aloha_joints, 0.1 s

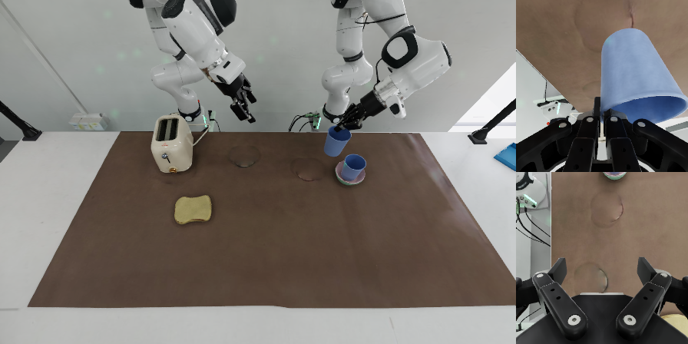R joints 24 -13 4 -115 31 111 -65, 413 -43 327, -7 50 -86, 99 -5 -11, 87. L joints 12 -29 -13 -138 -42 100 -61, 390 268 237, -4 -58 -81, 98 -19 9, 5. Camera 993 -35 790, -59 1 -81, 0 100 1
[0.217, -0.500, -0.221, -2.404, -0.732, 1.742, -1.060, 0.06, 0.417, -0.236, 0.074, -2.003, 0.539, 1.939, -1.139, 1.00]

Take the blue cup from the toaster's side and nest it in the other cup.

[0.248, -0.412, -0.169, -2.332, -0.644, 1.683, -0.964, 0.00, 0.412, -0.266, 0.057, -2.024, 0.542, 1.910, -1.179, 1.00]
